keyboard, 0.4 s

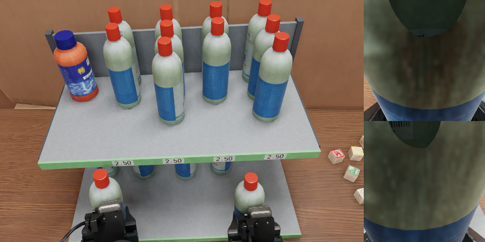R 116 658 305, -2 25 97, 100 -6 4, 57. L -176 607 291, -22 28 94, 98 8 20, 58. Camera 793, -3 74 67, 100 5 0

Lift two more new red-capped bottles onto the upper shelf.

R> a18 r101 s15 q5 l1 x40 L> d13 r96 w3 e10 x41
